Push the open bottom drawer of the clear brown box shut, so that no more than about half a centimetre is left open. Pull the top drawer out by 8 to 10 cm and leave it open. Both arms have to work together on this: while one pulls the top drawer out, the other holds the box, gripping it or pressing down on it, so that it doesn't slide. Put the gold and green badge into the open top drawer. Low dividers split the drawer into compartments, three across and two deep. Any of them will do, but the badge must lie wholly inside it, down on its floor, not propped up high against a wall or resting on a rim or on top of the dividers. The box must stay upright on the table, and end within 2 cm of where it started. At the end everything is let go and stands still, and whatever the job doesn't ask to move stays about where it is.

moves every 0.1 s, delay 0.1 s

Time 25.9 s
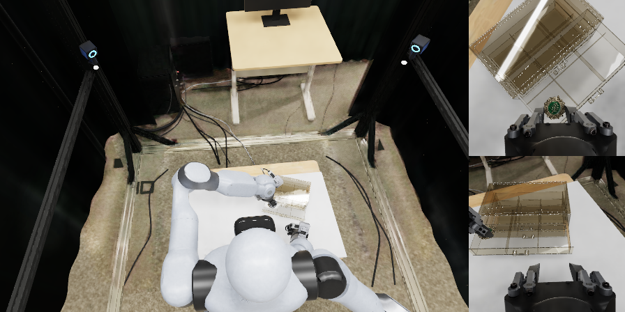C557 R566841367516577562597500476049e622775259 L538845396520597514557500418034e450721366

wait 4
L501508503
L502517505
L503522503
L505521501
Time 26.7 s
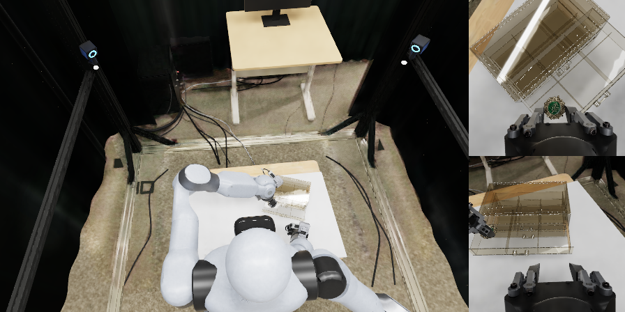C557 R566841367516577562597500476049e622775259 L538848398520597515557501418034e450725366

L505515500
L504511499
L502506499
L502503498
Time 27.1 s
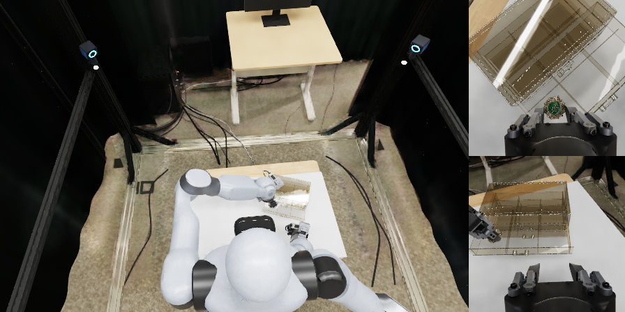C557 R566841367516577562597500476049e622775259 L539854399520597515557501418034e450733365

hold
hold
hold
L500501499500500501514
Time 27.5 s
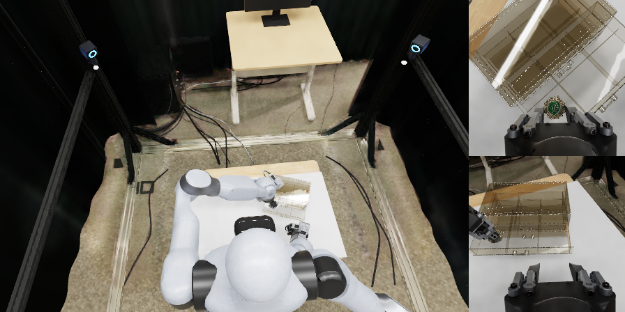C557 R566841367516577562597500476049e622775259 L539854399520597515557501418034e450734365

L500500499500500501507
L501500499499500500505
hold
hold
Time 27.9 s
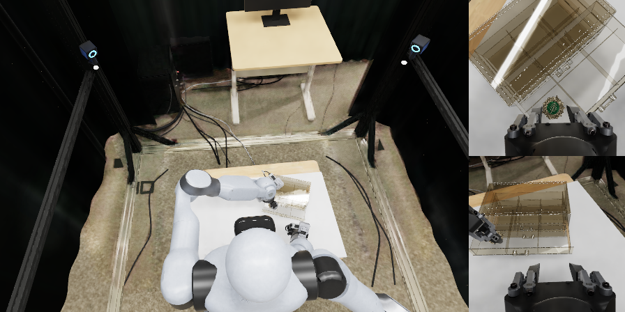C557 R566841367516577562597500476049e622775259 L539854398520597514557500418041e450734365

hold
L497488498
L495477497
L493467496
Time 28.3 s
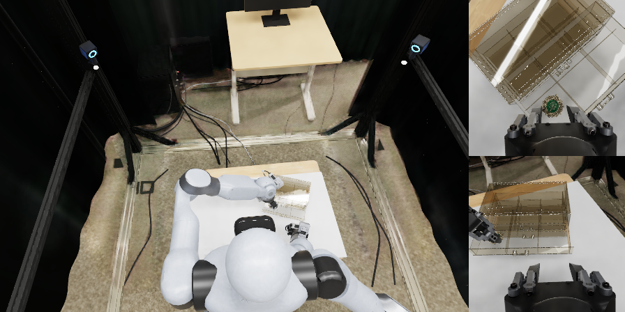C557 R566841367516577562597500476049e622775259 L539851398520597514557500418041e450731365

L491464494
L487464490
L483466487
L483473485e486465495
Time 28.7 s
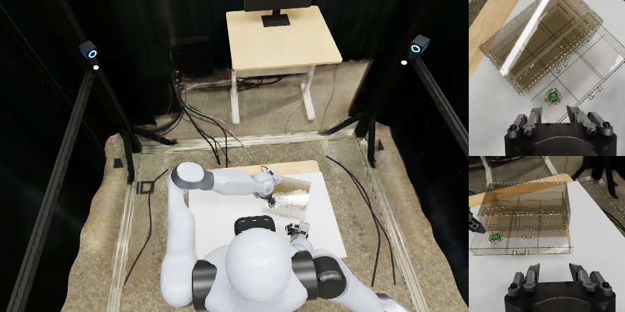C557 R566841367516577562597500476049e622775259 L534838395520597514558500418041e445719365

L487479486e492466495
L491490492
L496497497
hold
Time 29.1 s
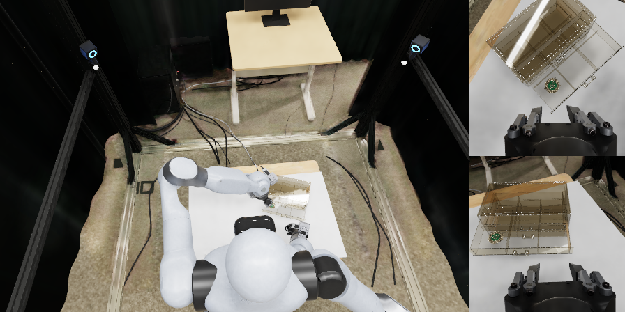C557 R566841367516577562597500476049e622775259 L530831392520597515557501418041e441709364

hold
hold
hold
hold
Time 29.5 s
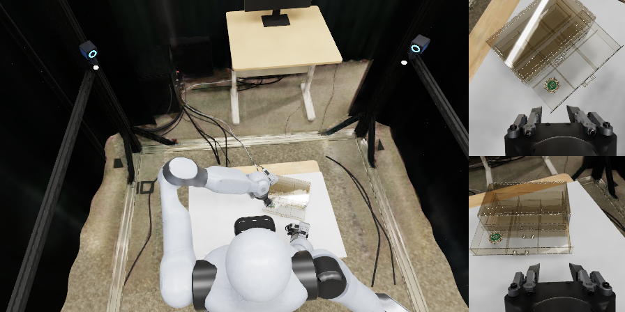C557 R566841367516577562597500476049e622775259 L530831392520597514557500418041e441709364

hold
hold
hold
hold
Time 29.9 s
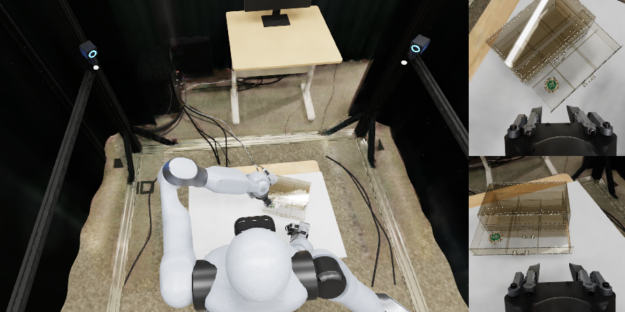C557 R566841367516577562597500476049e622775259 L530831392520597514557500418041e441709364

hold
hold
hold
hold
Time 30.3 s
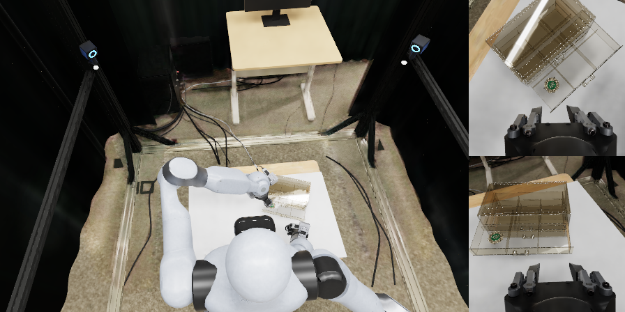C557 R566841367516577562597500476049e622775259 L530831392520597514557500418041e441709364

done
